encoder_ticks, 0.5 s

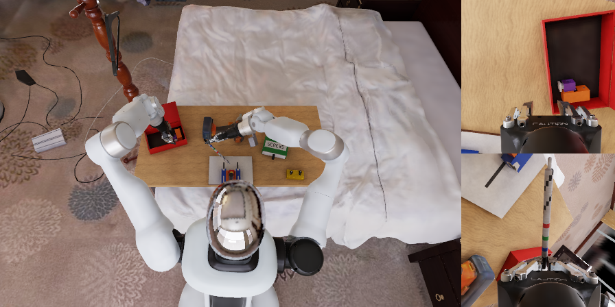R joints -134 -73 79 72 -46 29 37, 539 147 279, -7 84 -54, -64 38 67, 10. L joints -71 -62 143 -72 99 -4 -54, 578 320 230, 12 -23 -97, 96 28 5, 45. Camera -168 6 1376, 51 2 -86, 5 -100 1
528,1217,2942,2864,1521,2382,2471,10,1246,1347,3671,1225,3180,2002,1435,45

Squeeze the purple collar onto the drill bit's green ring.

528,1217,2942,2864,1521,2382,2471,0,1395,1315,3665,1459,3105,1998,1330,46
